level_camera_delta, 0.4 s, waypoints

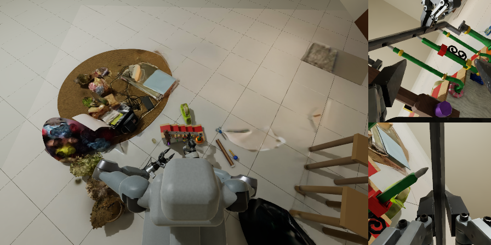R 60 1163 413, -19 0 98, 50 -86 10, 13. L -79 1211 279, 74 -9 66, 39 86 -32, 80. Camera 1453, 2 91 41, 100 -2 0

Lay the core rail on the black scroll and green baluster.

R500503499500500500487 L500500500500500500501
